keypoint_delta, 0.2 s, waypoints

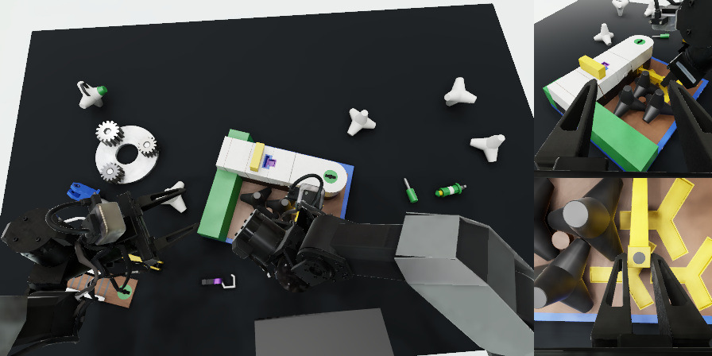R 61 636 105, 10 87 49, 97 2 -24, 16. L -129 498 107, 89 10 44, 43 3 -90, 53. Camera 677, 0 95 30, 100 0 0

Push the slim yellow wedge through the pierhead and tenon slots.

R502500507514500497484500504 L500500500502500496498500504
